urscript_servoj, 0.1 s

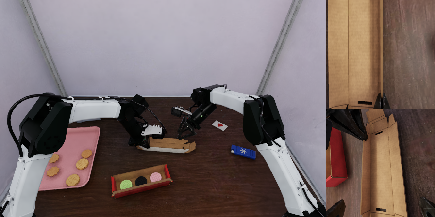R joints 25 146 127 -70 -51 -48, 392 -78 60, -32 70 -64, 85 -8 -52, 94. L joints -37 127 97 -45 21 56, 344 65 34, -4 -42 -91, -100 10 0, 2. Camera -161 -2 665, 77 0 -64, 0 -100 0
servoj([0.4324, 2.5553, 2.2159, -1.2285, -0.8856, -0.8324]) # right
rq_move(0) # right
servoj([-0.6429, 2.2242, 1.6897, -0.7907, 0.3659, 0.9750]) # left
rq_move(249) # left

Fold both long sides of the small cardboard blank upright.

servoj([0.4298, 2.6077, 2.2508, -1.2406, -0.9074, -0.8373]) # right
servoj([-0.6429, 2.2242, 1.6897, -0.7921, 0.3668, 0.9771]) # left
rq_move(255) # left
